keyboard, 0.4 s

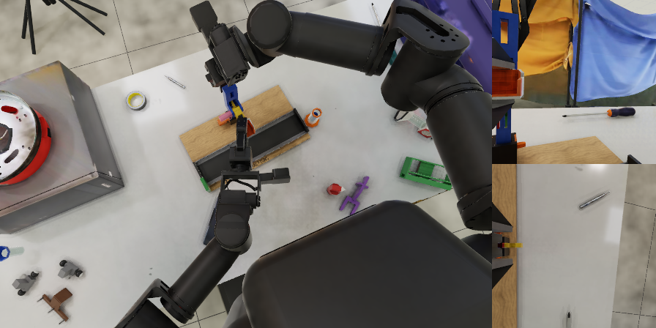R -63 693 366, -15 96 24, 88 2 48, 28. L -9 742 250, 3 15 99, 8 99 -15, 28. Camera 893, 0 98 19, 100 0 0

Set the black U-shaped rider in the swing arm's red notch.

R> f4 x28 L> x28
